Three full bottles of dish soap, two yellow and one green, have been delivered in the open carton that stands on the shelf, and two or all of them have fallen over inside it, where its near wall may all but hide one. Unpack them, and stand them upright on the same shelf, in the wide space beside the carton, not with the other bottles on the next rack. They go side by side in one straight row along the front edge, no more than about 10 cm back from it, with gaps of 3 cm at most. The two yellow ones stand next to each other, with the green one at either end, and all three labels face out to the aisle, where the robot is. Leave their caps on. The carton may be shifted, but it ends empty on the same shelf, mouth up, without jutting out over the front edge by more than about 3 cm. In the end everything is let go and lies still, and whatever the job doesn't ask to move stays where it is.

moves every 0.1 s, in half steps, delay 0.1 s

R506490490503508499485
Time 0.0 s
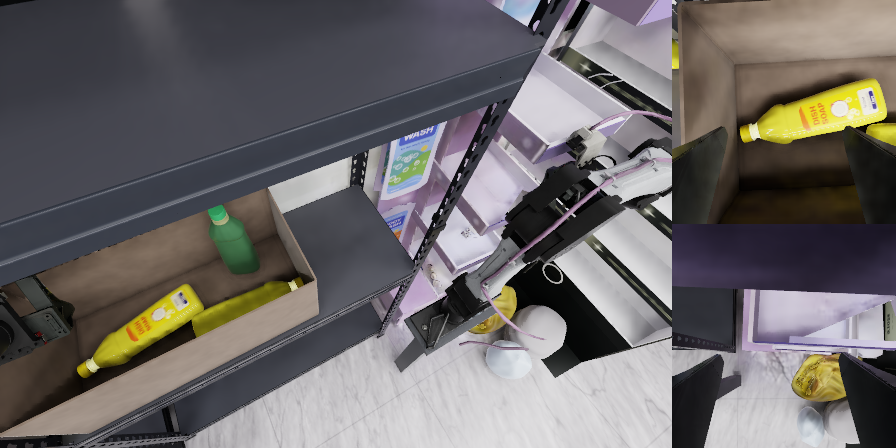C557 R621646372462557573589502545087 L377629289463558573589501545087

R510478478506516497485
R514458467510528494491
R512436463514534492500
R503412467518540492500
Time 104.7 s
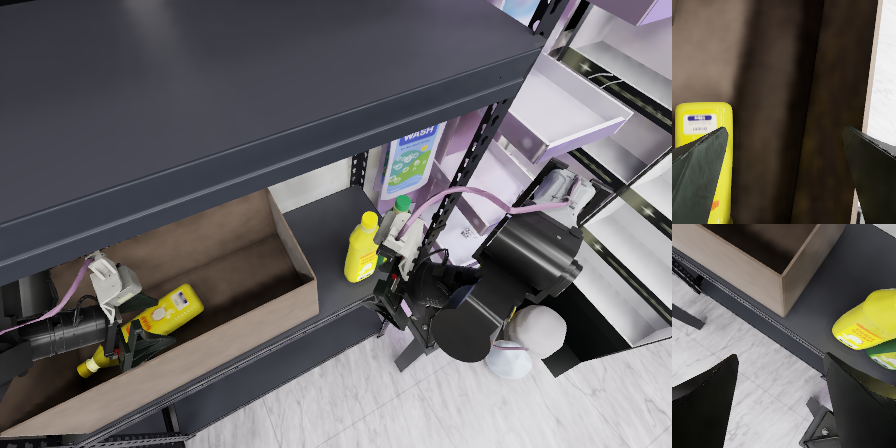C557 R514621299422551537543500590065 L418646294565560547564492423086

R506506473504490493500 L451506518505502519500
R506504494504496493500 L442514513500502521500
R505502498504498493500 L428526514495498525500
R505504498505498491500 L447514516502500522500
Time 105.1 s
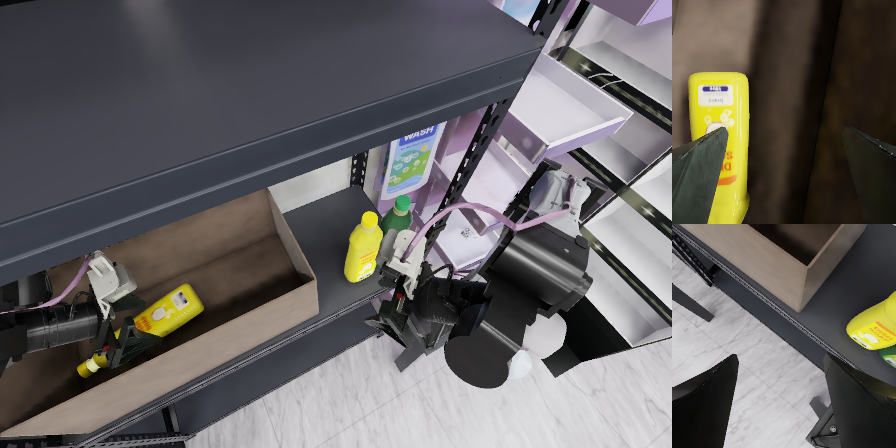C557 R514621296421551535541500591065 L409652294559568544565493424086

R505506498505498491500 L447516514502502522500
R504506497505496491500 L441522508499502522500
R505506498505496491500 L429534508493500524500
R505506498505496491500 L447522509498502520500
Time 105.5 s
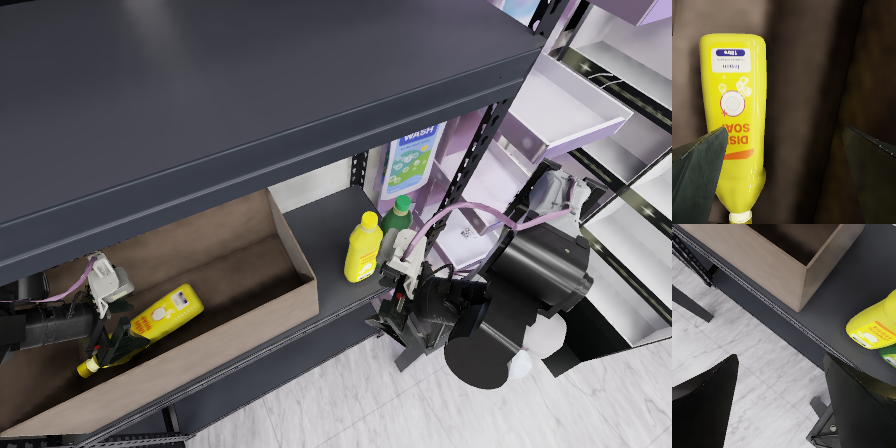C557 R514621296422551535541500591065 L400658295551575541566496425086

R505506498505496491500 L448526507498504520500
R505506498505496491500 L444534505495504520500
R505506498505496491500 L438546504490502522500
R505506496504496493500 L453538501490502517500
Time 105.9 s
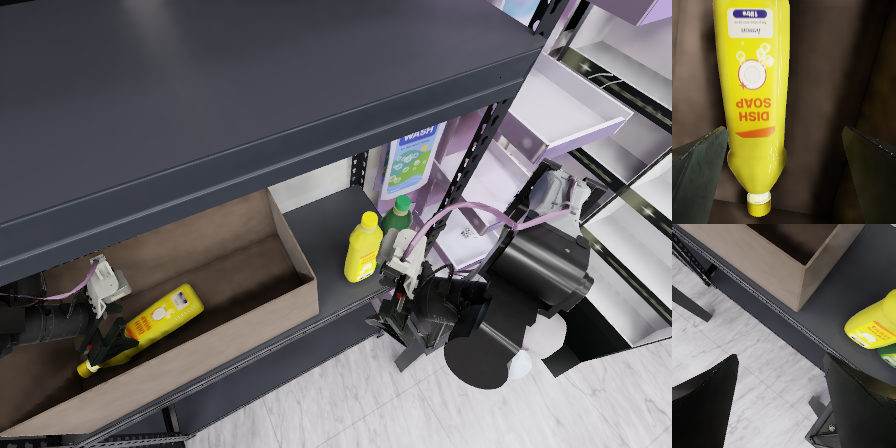C557 R514621297422551536541499591065 L393663295546580539566499425086

R503506495501496494500 L467538502492502514500
R502504497 L476538502496502511500
R502504497 L481542501495502509500
R501502498 L485538498492502507500
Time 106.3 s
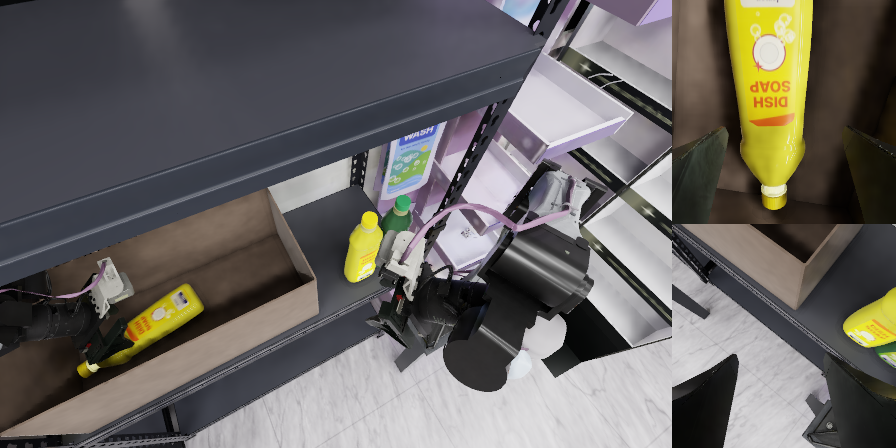C557 R514621296422552535541498591065 L387671296540584536566501425086

L488530500493500505500
L490526501495500504500
L492522498
L492522498495500504500
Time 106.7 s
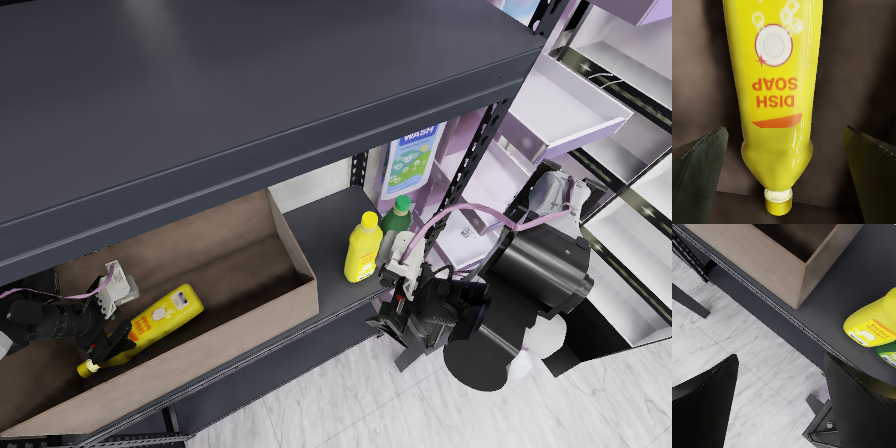C557 R514621296422552535540498592065 L385675297538586534566501425086

L492522498495500504500
L492522498495500504500
L495516497
L497510498
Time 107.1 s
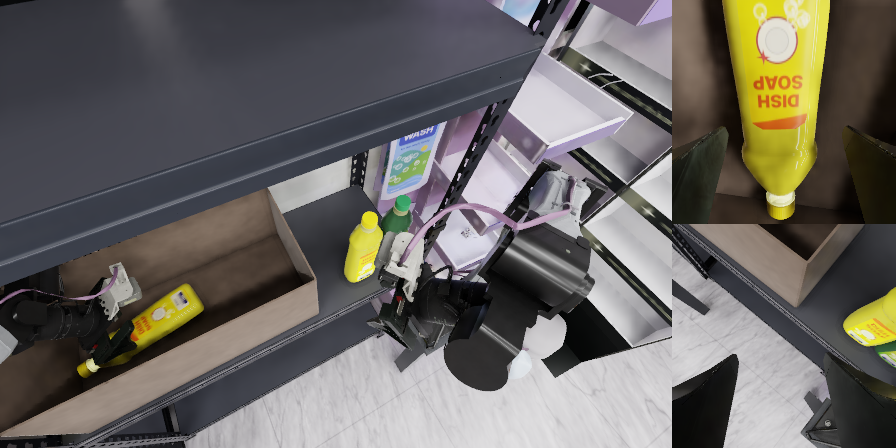C557 R514621296423553534539498592065 L384677297537587533566501425086

L498506499
L499504497
L499504497
L501504498
hold
L501504498
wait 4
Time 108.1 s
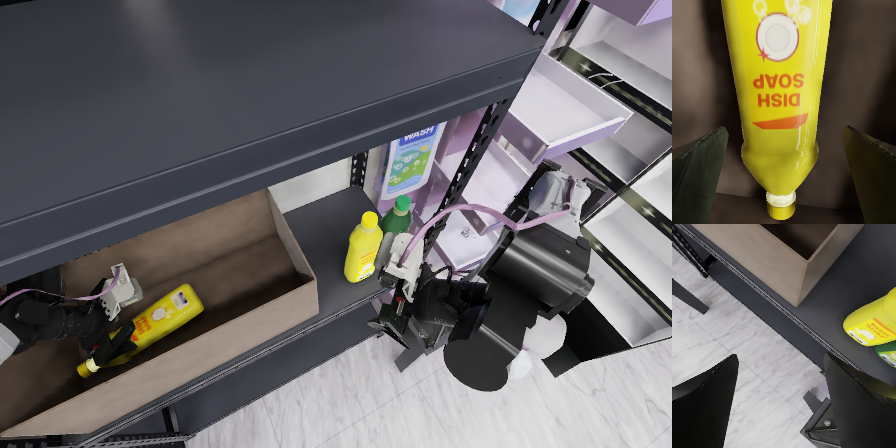C557 R514621296423553534539497592064 L384678297536587533566501425086

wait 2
L504514509502500501500
L509526517505500503500
L514542517
L518546513
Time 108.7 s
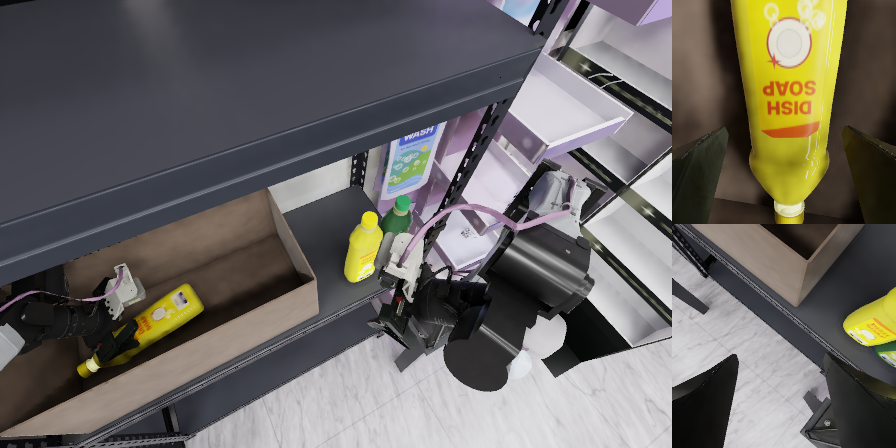C557 R514621296423553534539497592064 L384682300535587536565505424086

L517538507498498499500
L513532505
L513524505
L511524504
